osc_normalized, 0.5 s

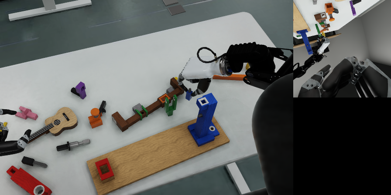R 504 -101 77, -30 42 -86, 78 63 4, 13, tips -46 127 177, -52 166 196, -52 124 145, -72 130 134, -91 136 124. L 432 362 215, 50 -85 -15, 84 45 29, 51, tips 51 103 186, 54 188 196, 55 125 144, 76 130 135, 96 133 126. Camera -14 172 858, 56 -15 -82, -26 -97 0

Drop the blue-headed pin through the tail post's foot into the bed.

[-0.205, 0.316, 0.350, -0.082, -0.023, -0.081, 1.00, 0.000, 0.000, 0.000, 0.000, 0.000, 0.000, 0.000, 0.000, 0.000, 0.000, 0.000, 0.000, 0.000, 0.000, 0.000, 0.000, 0.000, 0.000, 0.000, 0.000, 0.000, -0.20, 0.000, 0.000, 0.000, 0.000, 0.000, 0.000, 0.000, 0.000, 0.000, 0.000, 0.000, 0.000, 0.000, 0.000, 0.000]
